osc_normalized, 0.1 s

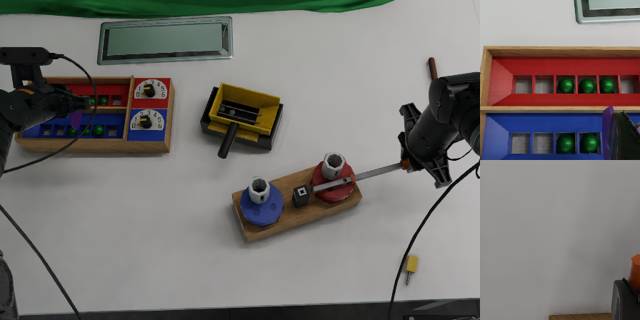R 293 -268 100, 0 -1 -100, -97 -23 1, 17. L 426 335 159, 63 -5 -77, -8 -100 1, 14. Camera -13 15 858, 39 2 -92, -4 -100 -4

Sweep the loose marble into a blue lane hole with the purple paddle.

[0.000, 0.000, 0.000, 0.000, 0.000, 0.000, 0.94, -0.003, 0.004, -0.012, 0.000, 0.000, 0.000, 0.94]
